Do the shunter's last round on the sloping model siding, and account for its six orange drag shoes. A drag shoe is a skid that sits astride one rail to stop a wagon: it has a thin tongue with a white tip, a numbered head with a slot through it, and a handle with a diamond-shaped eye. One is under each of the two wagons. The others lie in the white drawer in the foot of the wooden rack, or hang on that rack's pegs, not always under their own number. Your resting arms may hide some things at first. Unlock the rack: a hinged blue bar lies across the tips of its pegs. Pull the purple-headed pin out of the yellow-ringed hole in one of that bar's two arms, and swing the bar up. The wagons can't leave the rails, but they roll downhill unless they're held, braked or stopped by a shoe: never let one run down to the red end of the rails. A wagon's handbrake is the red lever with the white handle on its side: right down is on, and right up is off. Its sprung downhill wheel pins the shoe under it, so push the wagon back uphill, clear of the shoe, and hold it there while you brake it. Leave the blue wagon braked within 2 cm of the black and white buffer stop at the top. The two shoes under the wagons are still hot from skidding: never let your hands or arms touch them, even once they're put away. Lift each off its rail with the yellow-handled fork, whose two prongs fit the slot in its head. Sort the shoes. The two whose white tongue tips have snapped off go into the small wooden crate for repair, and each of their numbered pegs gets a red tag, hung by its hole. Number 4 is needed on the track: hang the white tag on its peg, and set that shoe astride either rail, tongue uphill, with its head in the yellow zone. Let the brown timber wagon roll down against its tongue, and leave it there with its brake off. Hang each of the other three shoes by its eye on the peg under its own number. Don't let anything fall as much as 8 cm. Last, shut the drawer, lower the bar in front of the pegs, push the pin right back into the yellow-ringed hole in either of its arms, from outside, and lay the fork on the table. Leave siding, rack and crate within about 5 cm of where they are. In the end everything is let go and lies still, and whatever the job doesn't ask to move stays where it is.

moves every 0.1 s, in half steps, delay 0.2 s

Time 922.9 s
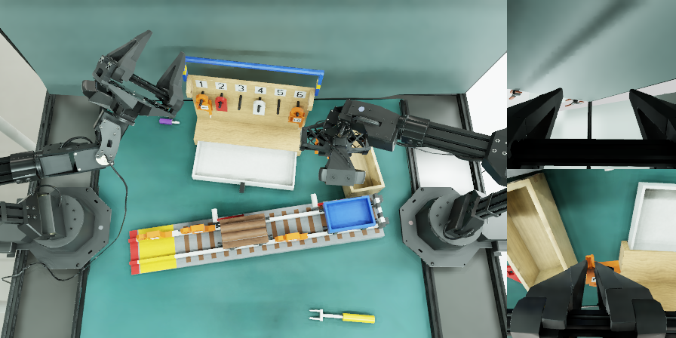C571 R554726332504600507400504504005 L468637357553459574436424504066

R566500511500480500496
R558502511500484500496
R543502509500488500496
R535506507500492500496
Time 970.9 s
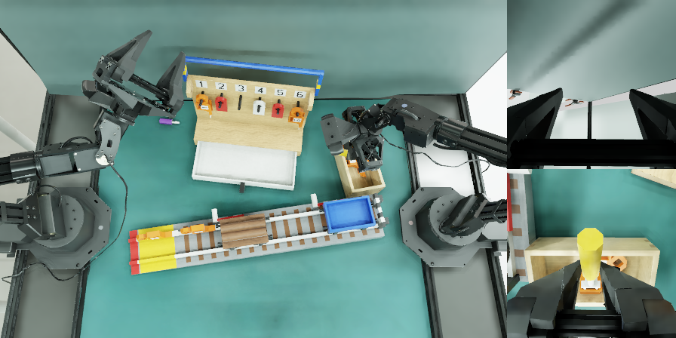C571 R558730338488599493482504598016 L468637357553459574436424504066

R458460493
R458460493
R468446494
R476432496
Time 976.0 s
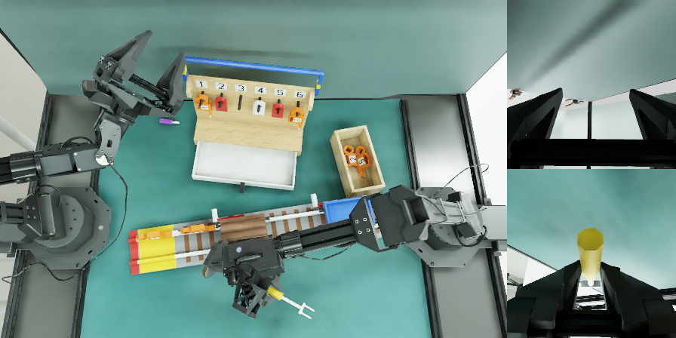C571 R515748257548582468551504586016 L468637357553459574436424504066

R497524483500502496490
R498516485500502496490
R495516489
R497518492500502496490
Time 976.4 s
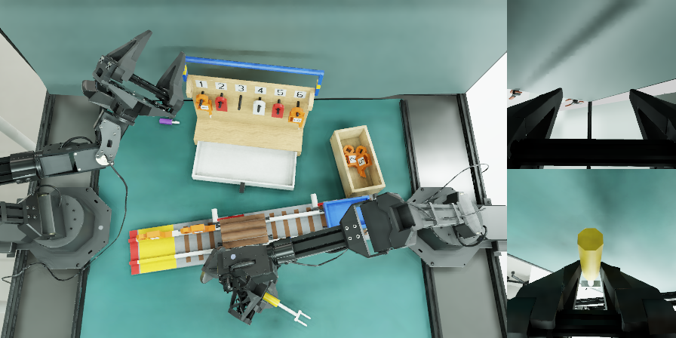C571 R514753254549580467553502585016 L468637357553459574436424504066

R501520497
R502510499
R501508502
R501510502
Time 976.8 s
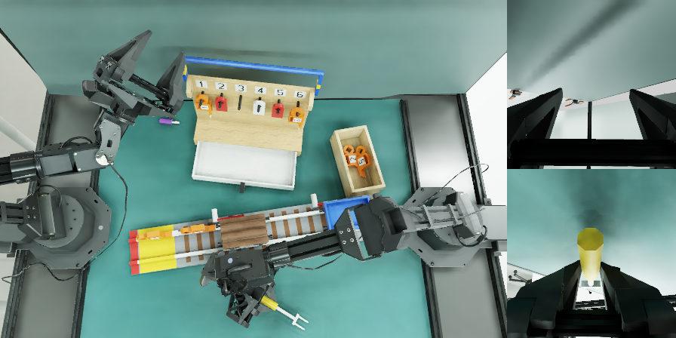C571 R514757253551579466554502584016 L468637357553459574436424504066

R501512502
R503512501
R504512502
R504512502
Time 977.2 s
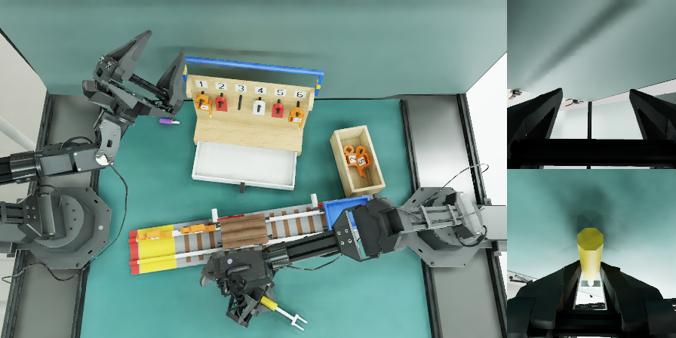C571 R513760253550580466554501584016 L468637357553459574436424504066

R504508502
R507504503
R507502503
R508502505
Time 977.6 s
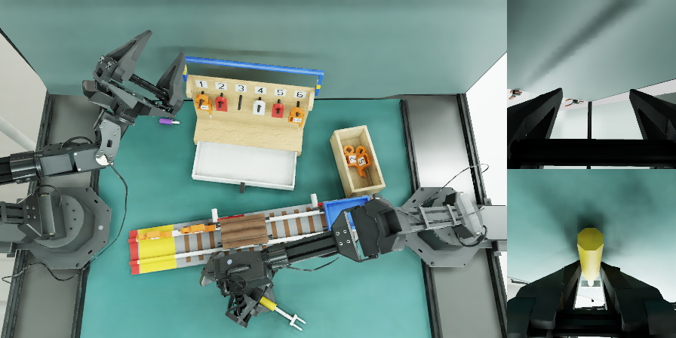C571 R513761253550580466554502584016 L468637357553459574436424504066

R505500504
R507502503
R507502503
R507500503
R506500501
R504500502
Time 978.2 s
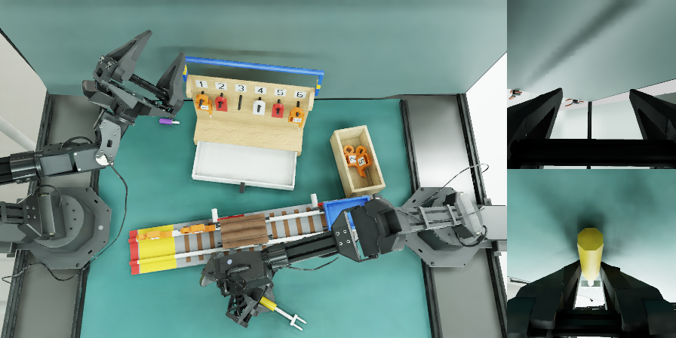C571 R513761252550579466554502584016 L468637357553459574436424504066

R504500502
R504500502
R504500502500500500517 L508520479495514503500
R504500502500500500517 L519542458490528506500
R502500503502498499514 L516538462490524504500
R498494504 L519544458490526506496
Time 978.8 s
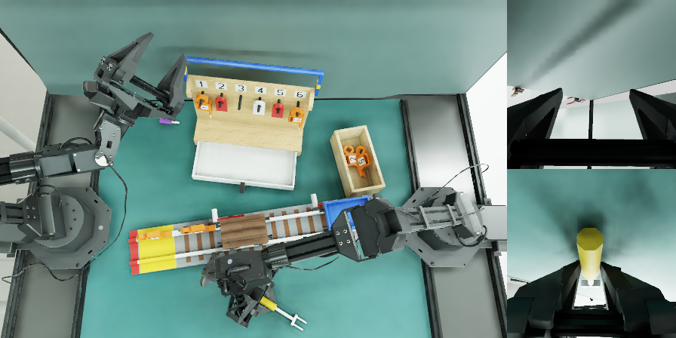C571 R514761252551579465554502584029 L470640354558462572437423510066

R493486507 L520552452488530507500
R492486505 L517540459490526506500
R487480506 L517546456488526507495
R484478508 L519550451485528507495
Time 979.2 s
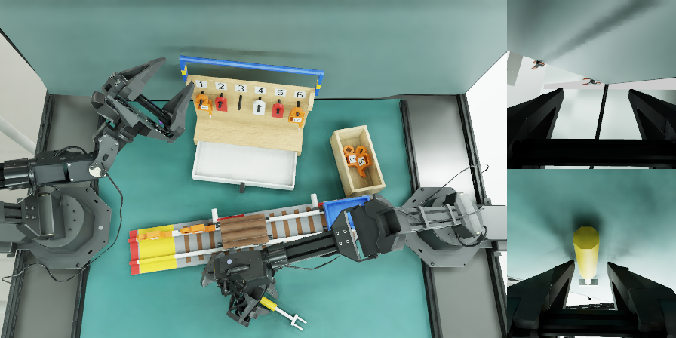C571 R513760253552579467553501585032 L474649346572469563443422527063

R486480508 L516542457488524507500
R484464519501504506500 L517544456486524508500
R479444527501506509500 L520552452483526511500
R479440527501506509500 L519546458486522508500
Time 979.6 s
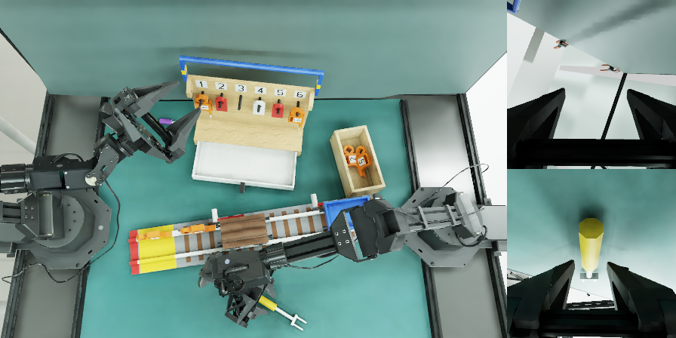C571 R513758253552579467552501586032 L478656340580476555450423540061

R498428534502508522500 L518548453486524511493
R520422537504510533500 L520554450484526512493
R525432532503508531500 L516548457486522511500
R532438532504508533500 L517550456484520512500
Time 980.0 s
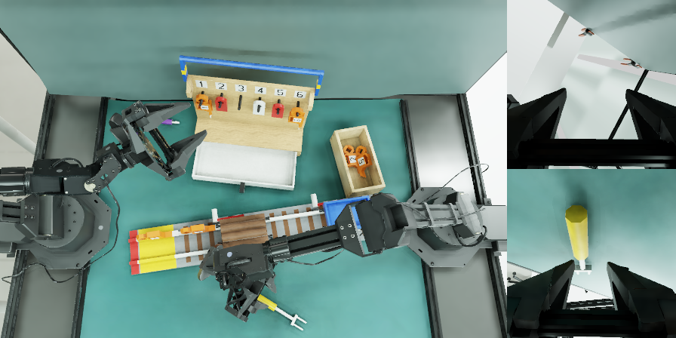C571 R514751258545583467554504584032 L482664332589487544462425554056

R541440536503508536500 L520556450482522516500
R532444532503506531500 L519550455483520515500
R534444535503508531500 L521556454483520518493
R542446537504508533500 L522562451481520519493
